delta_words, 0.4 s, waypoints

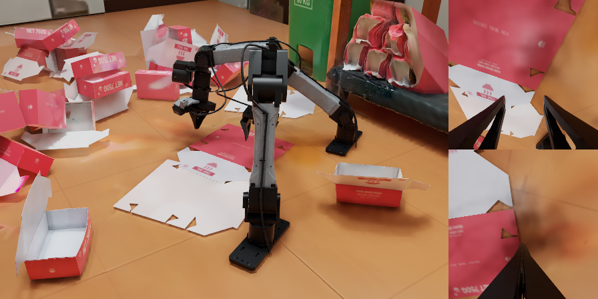R -99 677 1412, -13 98 -13, -73 -1 68, 0. L 98 643 1240, -13 99 2, 94 13 -31, 60. Camera 736, 0 48 88, 100 1 0

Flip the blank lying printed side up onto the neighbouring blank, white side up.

R right 0 tipaway 0 L right 24 down 10 away 8 tipnear 1 cw 10 tipleft 1 open 1
